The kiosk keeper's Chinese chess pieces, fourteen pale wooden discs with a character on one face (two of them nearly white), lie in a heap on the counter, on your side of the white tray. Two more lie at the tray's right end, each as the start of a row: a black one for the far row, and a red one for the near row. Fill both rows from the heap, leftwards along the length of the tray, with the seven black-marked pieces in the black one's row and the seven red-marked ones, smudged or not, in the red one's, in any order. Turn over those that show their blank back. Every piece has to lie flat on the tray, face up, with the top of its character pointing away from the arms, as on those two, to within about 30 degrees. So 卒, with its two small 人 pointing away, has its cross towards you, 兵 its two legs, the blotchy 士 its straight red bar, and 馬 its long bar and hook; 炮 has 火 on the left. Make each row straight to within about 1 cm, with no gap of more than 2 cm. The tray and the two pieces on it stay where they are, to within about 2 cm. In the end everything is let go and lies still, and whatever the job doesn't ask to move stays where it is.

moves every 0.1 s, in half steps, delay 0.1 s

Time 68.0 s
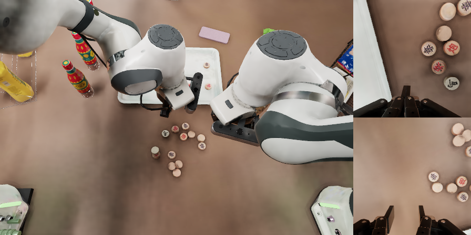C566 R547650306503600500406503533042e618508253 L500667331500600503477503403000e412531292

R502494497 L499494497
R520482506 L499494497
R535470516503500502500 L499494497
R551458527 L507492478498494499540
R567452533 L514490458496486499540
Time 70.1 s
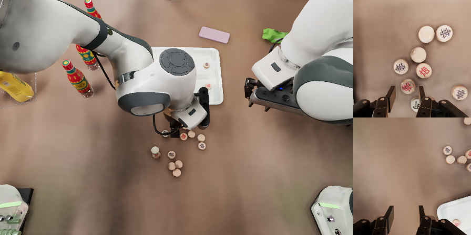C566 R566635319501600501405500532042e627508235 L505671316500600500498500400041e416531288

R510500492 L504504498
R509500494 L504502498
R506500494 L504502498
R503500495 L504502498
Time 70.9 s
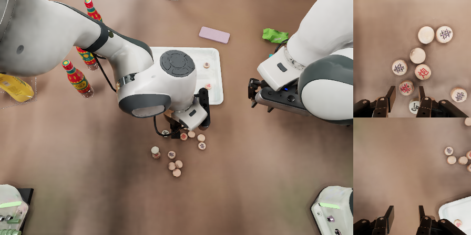C566 R568634318499600501405499533042e628508233 L505671315500600499500499400041e416532288

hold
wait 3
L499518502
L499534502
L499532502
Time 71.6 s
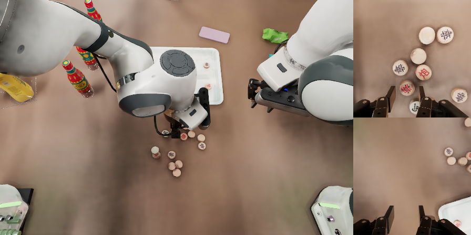C566 R568634318499600501405499532042e628508233 L505672315500600499500499400041e417532288

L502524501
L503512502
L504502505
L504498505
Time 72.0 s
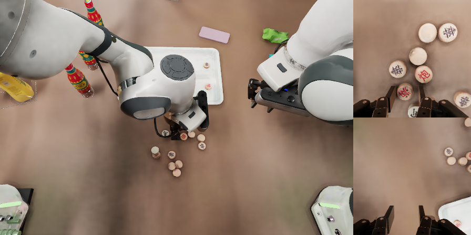C566 R568634318499600501405499532042e628508233 L505675315500600498500498400041e418534289

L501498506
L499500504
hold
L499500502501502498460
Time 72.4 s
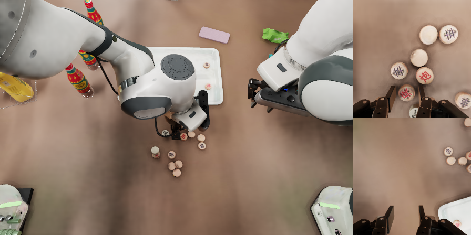C566 R568635318499600501405499532042e628508234 L506675316500600499499499400041e418534289

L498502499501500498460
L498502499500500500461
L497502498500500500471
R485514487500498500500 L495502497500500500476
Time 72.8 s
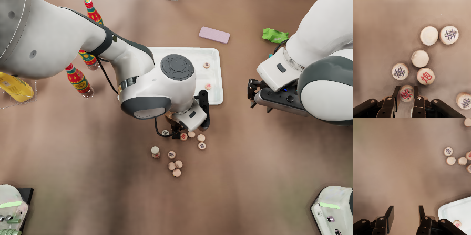C566 R567635318499600501405499532042e628508234 L506675316501600499499500400024e418534289

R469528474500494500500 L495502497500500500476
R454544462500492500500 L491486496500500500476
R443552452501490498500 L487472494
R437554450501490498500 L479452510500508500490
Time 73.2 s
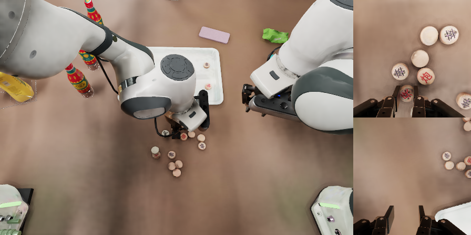C566 R563638315499600501404498530042e627507236 L506675316501600500499500400024e418534289

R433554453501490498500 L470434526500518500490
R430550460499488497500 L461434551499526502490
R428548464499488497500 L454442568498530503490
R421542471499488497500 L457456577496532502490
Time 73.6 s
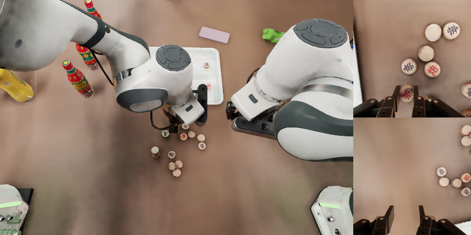C566 R552647306499600501403498524042e622507244 L503669323502600501489502401024e414531290

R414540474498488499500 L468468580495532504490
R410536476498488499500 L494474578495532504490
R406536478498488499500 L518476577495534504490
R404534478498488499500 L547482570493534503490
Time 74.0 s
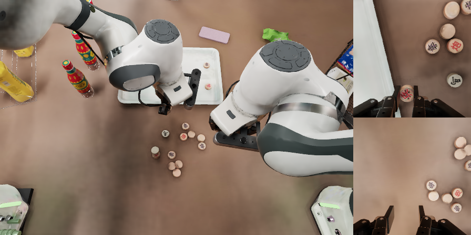C566 R541652302499600502402499518042e617509254 L499665336501600502474502403024e411532294

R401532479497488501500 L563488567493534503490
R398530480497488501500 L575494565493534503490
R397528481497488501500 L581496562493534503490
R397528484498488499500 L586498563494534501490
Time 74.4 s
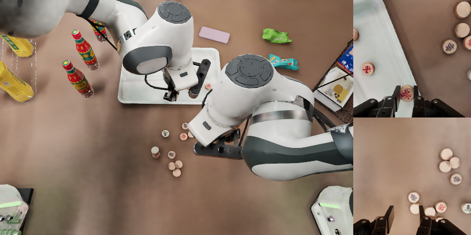C566 R528656297499600501401499513042e611512266 L508664346501600502459502409024e414538298

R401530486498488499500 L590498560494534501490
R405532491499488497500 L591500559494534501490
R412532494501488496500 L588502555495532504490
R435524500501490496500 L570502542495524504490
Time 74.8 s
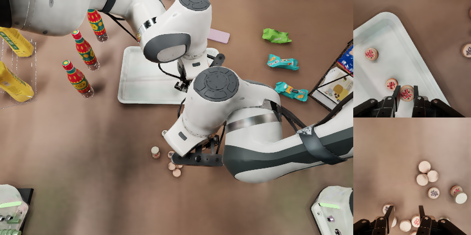C566 R515660294497600500400497508042e604517275 L518663353501600502446502416024e419547302

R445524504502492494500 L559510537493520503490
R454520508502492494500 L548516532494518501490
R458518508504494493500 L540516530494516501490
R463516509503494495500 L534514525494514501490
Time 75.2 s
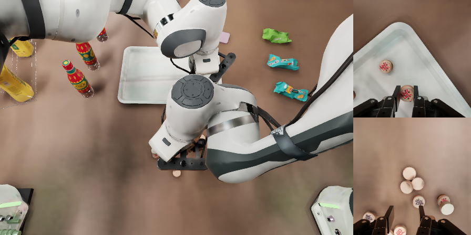C566 R507664292497600499400497504042e598522280 L526666358501600502438502422024e424558304

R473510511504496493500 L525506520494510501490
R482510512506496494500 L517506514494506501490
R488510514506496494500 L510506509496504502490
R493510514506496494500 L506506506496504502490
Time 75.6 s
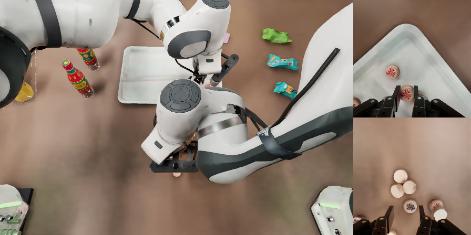C566 R503667291497600498400497502042e595525282 L529669360501600501435502424024e427564305

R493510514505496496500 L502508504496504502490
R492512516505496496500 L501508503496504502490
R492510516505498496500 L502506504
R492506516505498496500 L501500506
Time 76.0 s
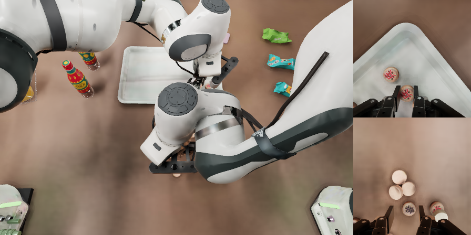C566 R503669291498600498400498501042e593527283 L529672360500600501434501424024e428567305

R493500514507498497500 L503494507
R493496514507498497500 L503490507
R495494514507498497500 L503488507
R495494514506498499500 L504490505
